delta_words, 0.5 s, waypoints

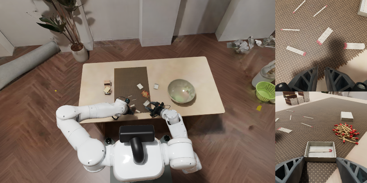R 80 1253 573, -63 47 61, 69 0 72, 49. L -91 1219 508, 15 94 31, 89 0 -45, 10. Camera 1262, 0 87 49, 100 1 0

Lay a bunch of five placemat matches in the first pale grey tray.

R right 0 tipaway 0 close 2 L right 6 down 1 away 15 tipaway 1 cw 12 tipright 1 open 13
